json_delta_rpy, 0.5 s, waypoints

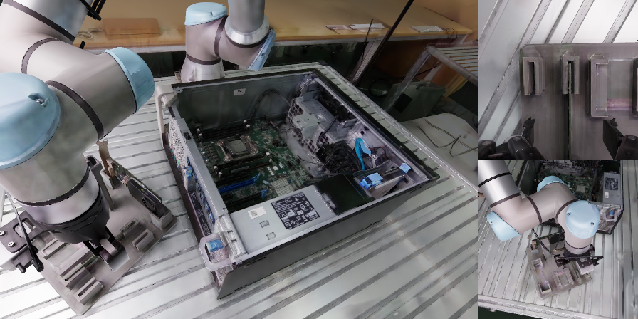R 499 -361 34, 0 0 -100, -87 -49 0, 68. Camera 721 -273 495, -55 38 -74, 42 90 15

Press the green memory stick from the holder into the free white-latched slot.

{"arm": {"position": {"x": -0.6, "y": 1.9, "z": -1.9}, "rotation": {"roll": 0.1, "pitch": 0.1, "yaw": -0.1}, "grip": 0.71}}
